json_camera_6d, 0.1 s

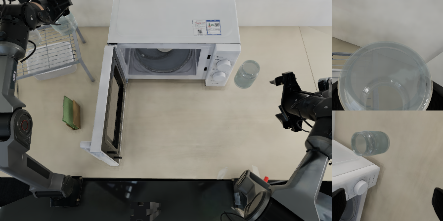R 335 -36 689, -8 -20 98, 26 94 21, 99. L -352 -316 727, -4 -45 89, 94 -33 -12, 75. Camera 866, -2 -38 -93
{"right": {"position": [0.335, -0.036, 0.689], "rotation": [0.963, -0.269, 0.020, 0.259, 0.943, 0.209], "gripper": 0.099}, "left": {"position": [-0.352, -0.316, 0.727], "rotation": [-0.347, -0.831, -0.434, 0.937, -0.327, -0.121], "gripper": 0.075}}

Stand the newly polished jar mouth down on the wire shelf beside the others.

{"right": {"position": [0.366, -0.025, 0.695], "rotation": [0.958, -0.286, 0.016, 0.282, 0.951, 0.125], "gripper": 0.099}, "left": {"position": [-0.383, -0.328, 0.747], "rotation": [-0.299, -0.811, -0.504, 0.945, -0.324, -0.039], "gripper": 0.034}}
